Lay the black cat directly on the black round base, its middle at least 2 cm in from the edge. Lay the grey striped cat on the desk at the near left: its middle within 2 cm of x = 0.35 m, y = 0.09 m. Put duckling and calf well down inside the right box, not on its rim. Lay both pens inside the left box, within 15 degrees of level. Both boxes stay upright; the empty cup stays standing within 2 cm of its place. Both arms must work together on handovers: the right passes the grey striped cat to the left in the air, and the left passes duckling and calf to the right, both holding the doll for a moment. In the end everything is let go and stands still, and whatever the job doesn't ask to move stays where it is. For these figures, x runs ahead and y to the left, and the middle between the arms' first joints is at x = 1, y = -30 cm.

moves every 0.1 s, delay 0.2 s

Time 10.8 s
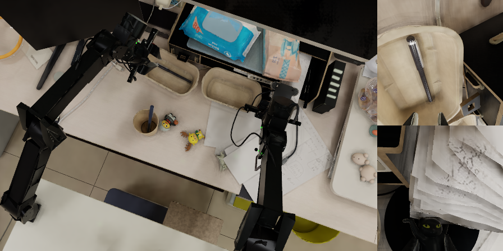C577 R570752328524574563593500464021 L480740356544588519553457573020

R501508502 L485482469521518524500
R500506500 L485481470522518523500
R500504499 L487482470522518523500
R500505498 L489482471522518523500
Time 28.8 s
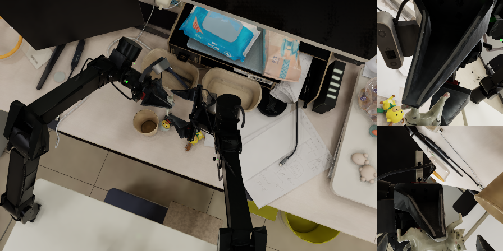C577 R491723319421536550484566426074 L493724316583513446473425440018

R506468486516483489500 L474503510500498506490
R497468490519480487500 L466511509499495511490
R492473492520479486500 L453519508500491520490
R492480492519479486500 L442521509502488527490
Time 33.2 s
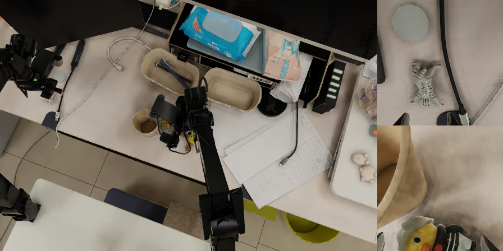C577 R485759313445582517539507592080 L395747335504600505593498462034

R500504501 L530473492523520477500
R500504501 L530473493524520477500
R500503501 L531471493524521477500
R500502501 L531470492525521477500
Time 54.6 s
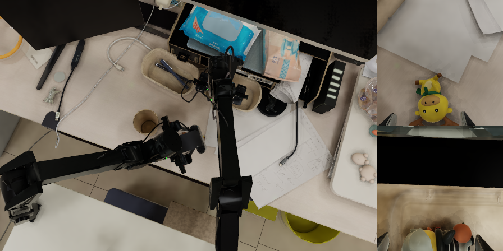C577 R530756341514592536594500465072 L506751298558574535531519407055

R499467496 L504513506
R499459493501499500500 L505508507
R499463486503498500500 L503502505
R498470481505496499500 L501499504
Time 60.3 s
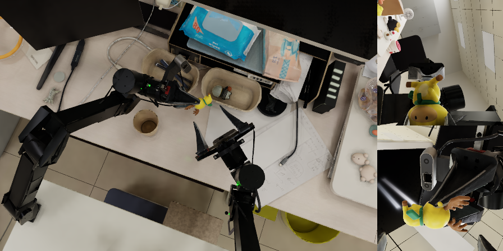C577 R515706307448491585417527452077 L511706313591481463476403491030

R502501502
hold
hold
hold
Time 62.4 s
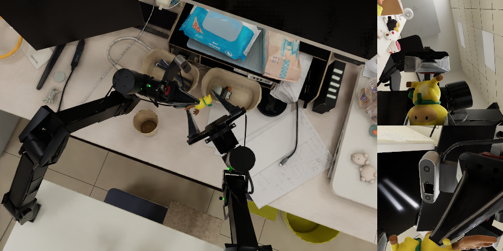C577 R510704317449490585416526453077 L511706313591481463476403490030

R499500500499500501460
R501499500500501501460
R499498499500499501460
R499498499500499501460
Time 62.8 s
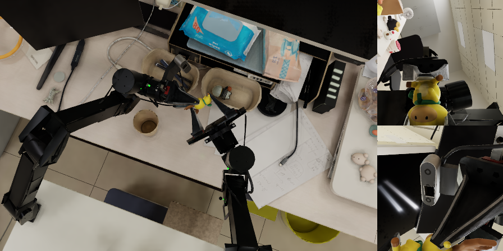C577 R510705317450491586416526453053 L511706313591481463476403490030

R499498499500499501460
R499498499
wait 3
L500500500501500499524
L500500500501500499524
L500500500500500500519
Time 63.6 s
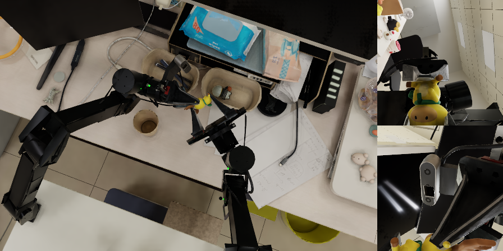C577 R510705317450491586415525453053 L511706313591481463476403490031

hold
R501502501
R501502501
R501501501
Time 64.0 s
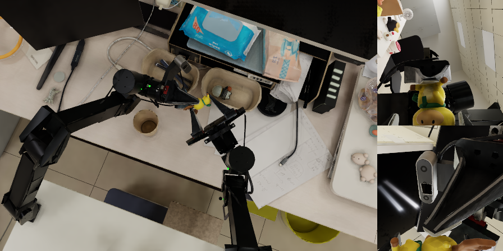C577 R509704317448491585416524452053 L512706313591481463475404490052

R501501501 L489502504
L479504508
R508504492500500498490 L463503508505498500500
R515506483499500496490 L452499507510495500500
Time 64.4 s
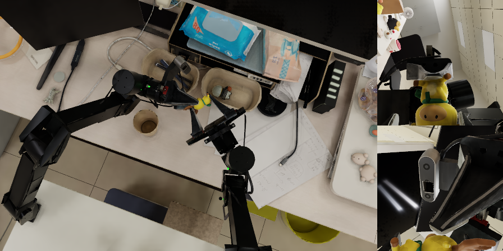C577 R509704317449491585416525452053 L510707313591481463476403491052

R516510490498497486490 L446493498519490501500
R514513501497494478490 L445491492526486502500
R511518507495493474490 L443491490530483504500
R509518507495493474490 L443494491530482505500
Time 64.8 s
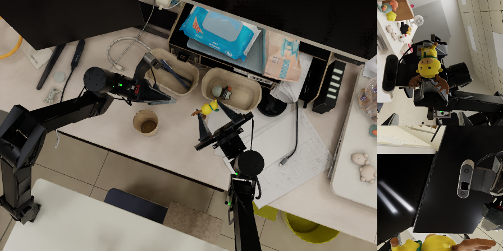C577 R515706314448497585419534451053 L491707315595488470480405476052

R508517506495493475490 L443499494530483506500
R508517505495493476490 L443502497531484507500
R508518505495493475490 L446506499530486509500
R509520505495493474490 L450508501529487510500
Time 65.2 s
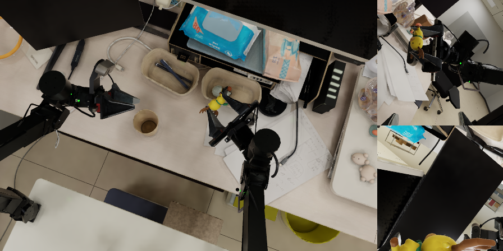C577 R520710318445519581437555445053 L468703312599501490495420440052

R511520506494493471490 L453513503527490512500
R512520506494493469490 L456516505527492514500
R512521506493492467490 L458520507527493516500
R512522506493491465490 L459522509527494517500
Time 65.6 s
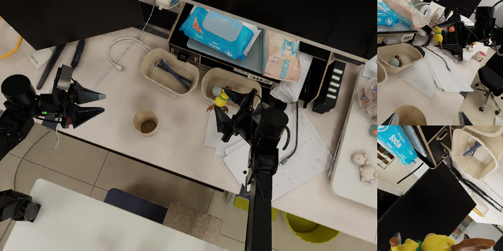C577 R524714322449542576463569438053 L448704313599514510515448416052

R513522505493491464490 L463520511525495516500
R514521505493491464490 L468517509523497515500
R515519506493492464490 L476512506518498511500
R515519506493492464490 L482509505514499508500
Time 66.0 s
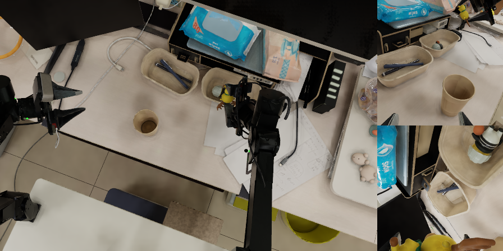C577 R530720326467566567502572431053 L433712317593527525530481407052

R516518506493492464490 L490505502507500505500
R517518507493492464490 L497503500502500502500
R519517508493492464490 L500501499
R519517509493493464490
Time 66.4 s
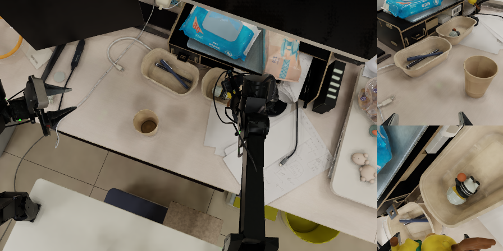C577 R535726330494580560540557428053 L427714319590532531533499406052

R520517510493493463490
R521517511493493463490
R521521512495494468490
R520524512496495473490
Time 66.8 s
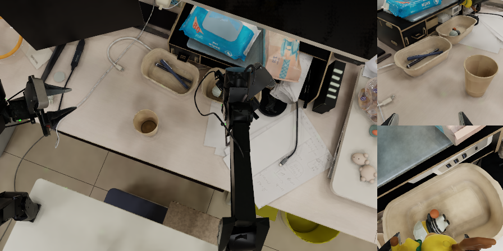C577 R541732334525580554567526431053 L427714319589532531533499406052

R514530509498497483490
R508533505499499492490
R504529503
R504524503
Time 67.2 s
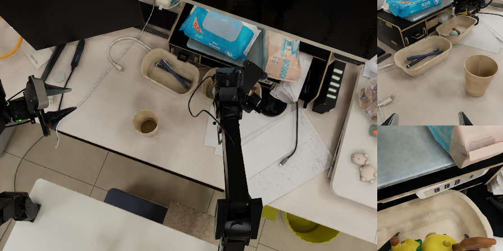C577 R547743338543573553576502435053 L427715319589532531533499406052

R504519502
R504516501
R503510500
R502505499
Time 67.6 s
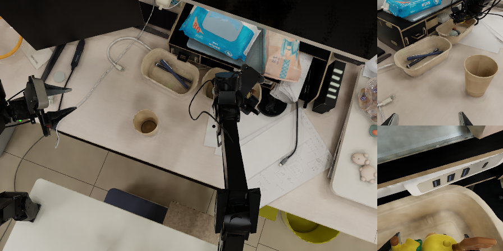C577 R548751339544572553576502435053 L427715319589532531533499406052

R502503498
R502503497
R502503497
R502502498
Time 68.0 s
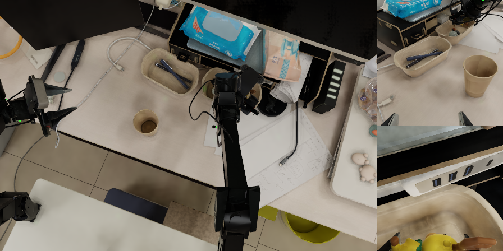C577 R548752339544572554576502435053 L427714319590532531533499406052

R502501499
R501501499
hold
hold
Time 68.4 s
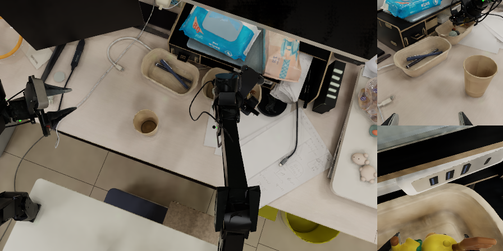C577 R548753339544572553576502435053 L427714319590532531533499406052

hold
hold
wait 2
R500500500500500500514
R500500500500500500511
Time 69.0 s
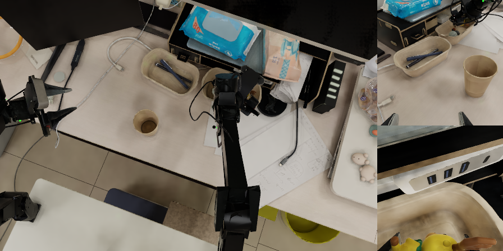C577 R548753339545572553576501435053 L427714319590532531533499406052

R499488499500500500508
R498476498
R497459493500498500500
R496446490501496500500
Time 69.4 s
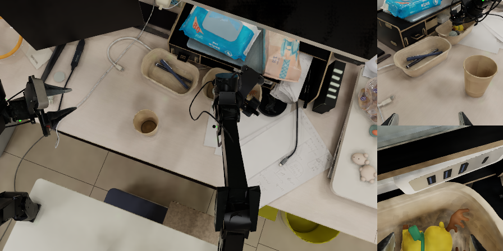C577 R548752338545573552576500435062 L427714319590532531533499406052

R496449481503489499500
R495459472503482499500
R495472475503482499500
R496478482504484499500
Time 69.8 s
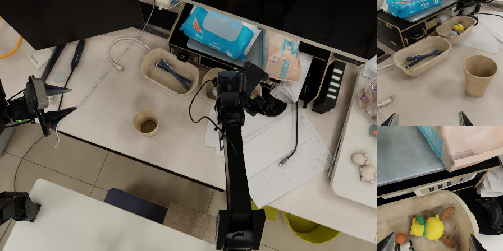C577 R547734333541571557581500441062 L427714319590532531533499406052

R495488491503490500500
R496494499501495500500
R497498502
R497498501
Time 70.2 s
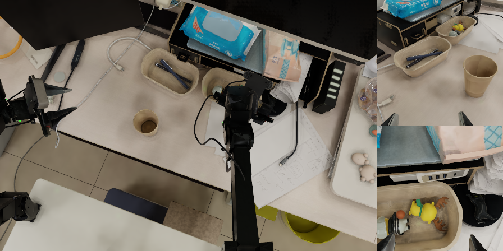C577 R547727326533569564588501453062 L427714319590532531533499406052

R497499501
R497499501
R497499501
R498499500
hold
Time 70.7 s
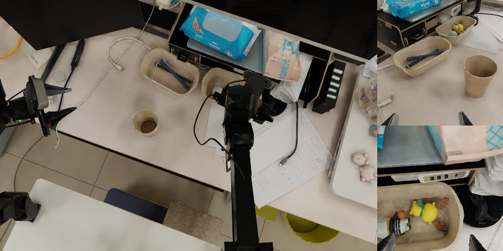C577 R546727326533569564589501454062 L427714319590532531533499406052

hold
hold
hold
hold
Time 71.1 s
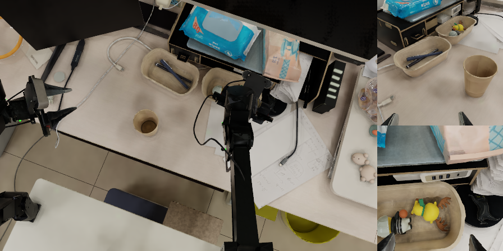C577 R546727326532569564589501455062 L427714319590532531533499406052

hold
hold
hold
hold
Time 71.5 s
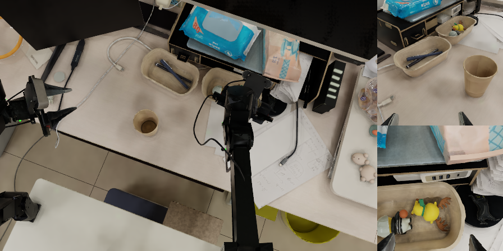C577 R546727326532569565589501455062 L427714319590532531533499406052

hold
hold
hold
hold
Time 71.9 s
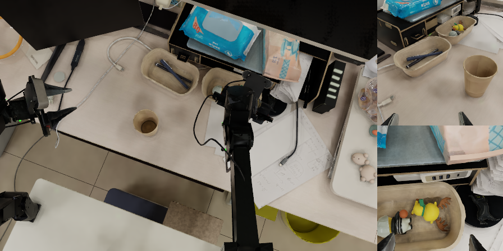C577 R546727326532569565589501455062 L427714319590532531533499406052

done
